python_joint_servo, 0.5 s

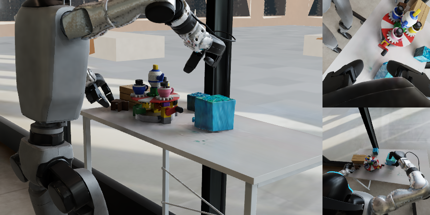R joints -104 -83 129 0 41 -17 -18, 321 -172 199, -5 63 -77, 86 42 29, 40, tips -27 54 126, -27 101 119, -53 38 50. L joints -38 56 -64 20 -58 28 47, 337 247 22, 40 -52 -75, 79 61 1, 51, tips 24 51 123, 27 110 126, 50 39 48. Camera -589 -1060 372, 65 72 -22, 74 -67 1
right.servo_j([-1.823, -1.451, 2.245, -0.006, 0.718, -0.296, -0.315])
right.gripper.move(0.040)
right.move_thumb(-0.027, 0.054, 0.126)
right.move_index(-0.027, 0.101, 0.119)
right.move_middle(-0.053, 0.038, 0.050)
left.servo_j([-0.660, 0.980, -1.123, 0.342, -1.021, 0.481, 0.823])
left.gripper.move(0.051)
left.move_thumb(0.024, 0.051, 0.123)
left.move_index(0.027, 0.110, 0.126)
left.move_middle(0.050, 0.039, 0.048)

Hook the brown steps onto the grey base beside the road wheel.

right.gripper.move(0.045)
right.move_index(-0.027, 0.100, 0.119)
left.servo_j([-0.700, 0.908, -1.128, 0.402, -1.011, 0.504, 0.823])
left.gripper.move(0.059)
left.move_thumb(0.024, 0.052, 0.123)
left.move_index(0.027, 0.109, 0.126)
